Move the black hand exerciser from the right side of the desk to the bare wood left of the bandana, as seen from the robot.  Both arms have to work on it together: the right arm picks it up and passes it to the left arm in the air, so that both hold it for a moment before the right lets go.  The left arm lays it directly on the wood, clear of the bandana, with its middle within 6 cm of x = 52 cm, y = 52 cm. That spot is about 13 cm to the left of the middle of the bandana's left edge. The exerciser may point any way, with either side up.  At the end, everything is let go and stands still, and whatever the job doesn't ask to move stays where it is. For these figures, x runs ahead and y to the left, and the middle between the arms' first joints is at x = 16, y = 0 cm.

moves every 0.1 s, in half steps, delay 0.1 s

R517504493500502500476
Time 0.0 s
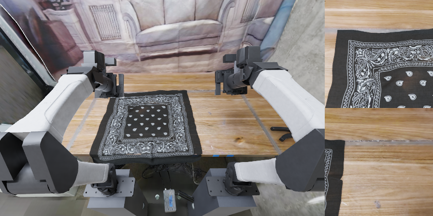C546 R572602372501569572600498500074 L443603369499571571600500502074

R532508483500502500476
R572520462500504500489
R606536443498504501510
R627560424492502501500
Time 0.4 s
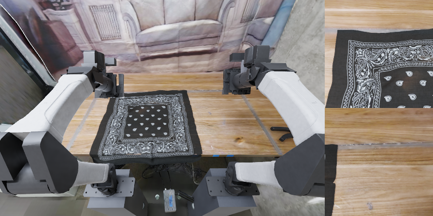C546 R583601368507566575600498493051 L443603369499571571600500502074

R628572420488496502500
R621576424490492503500
R616576423491488505500
R613578426494486506500
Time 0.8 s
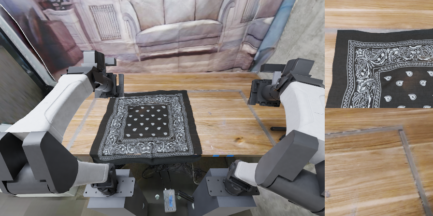C546 R609607354515568572598497482051 L443603369499571571600500502074

R615582432494484508500
R612590435493484511500
R612588437495486510500
R617576440498488507500
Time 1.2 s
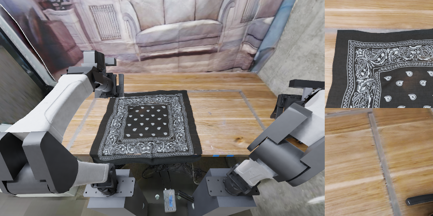C546 R632618341515571569598501479051 L443603369499571571600500502074

R625562439503490501500
R628560440503492501500
R625566439503494503500
R611566446501494504500
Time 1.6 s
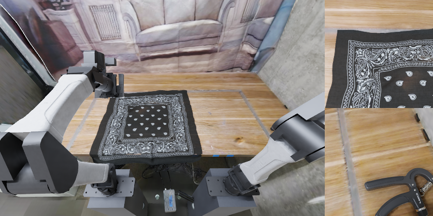C546 R653625331517571569597500476051 L443603369499571571600500502074

R594564451502494506500
R559552467502494508500
R533542479503494510500
R501534491502494512500
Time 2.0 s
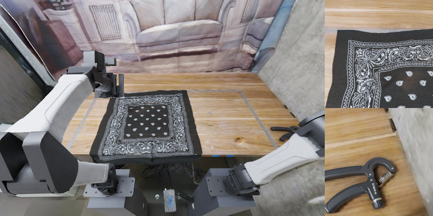C546 R671632323520570569597497475051 L443603369499571571600500502074

R487530498502494514500
R479530498501494516500
R477532499501496516500
R479532498501496516500
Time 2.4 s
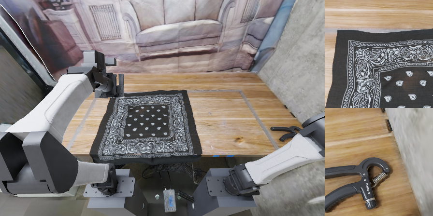C546 R673632323520569569597495477051 L443603369499571571600500502074

R476532497501498516500
R478530497501498516500
R484520497499500511500
R491510499500500506500
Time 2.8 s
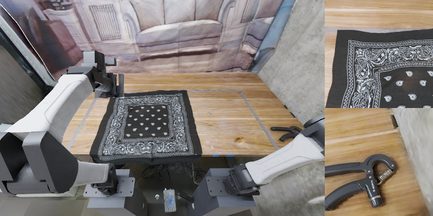C546 R671635323515570570597501478051 L443603369499571571600500502074

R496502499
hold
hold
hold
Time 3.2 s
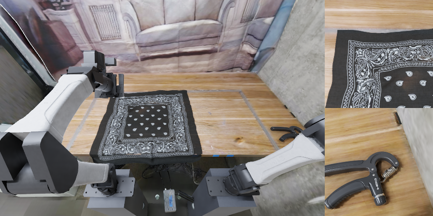C546 R670636323514570570597503478051 L443603369499571571600500502074

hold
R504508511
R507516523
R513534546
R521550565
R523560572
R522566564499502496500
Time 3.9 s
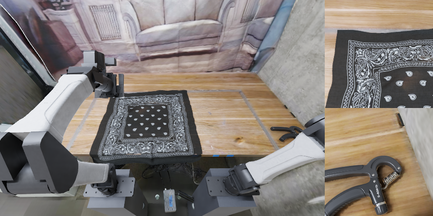C546 R671640328511570571598505479051 L443603369499571571600500502074

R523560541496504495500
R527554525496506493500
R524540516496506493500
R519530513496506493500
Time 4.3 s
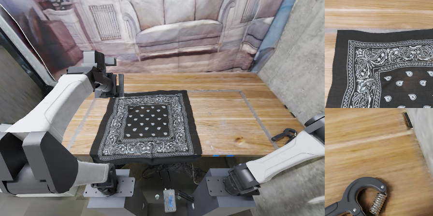C546 R672648335510569571598506480051 L443603369499571571600500502074

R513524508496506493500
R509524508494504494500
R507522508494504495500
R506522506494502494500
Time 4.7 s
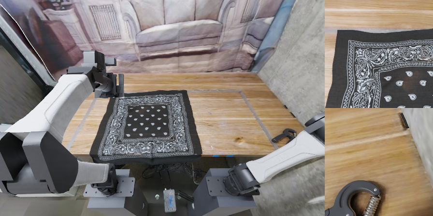C546 R673648336511569572598506479051 L443603369499571571600500502074

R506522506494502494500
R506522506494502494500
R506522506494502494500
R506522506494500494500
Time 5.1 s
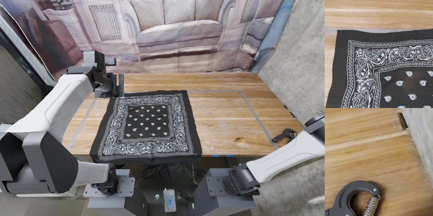C546 R673648336512569572597506478051 L443603369499571571600500502074

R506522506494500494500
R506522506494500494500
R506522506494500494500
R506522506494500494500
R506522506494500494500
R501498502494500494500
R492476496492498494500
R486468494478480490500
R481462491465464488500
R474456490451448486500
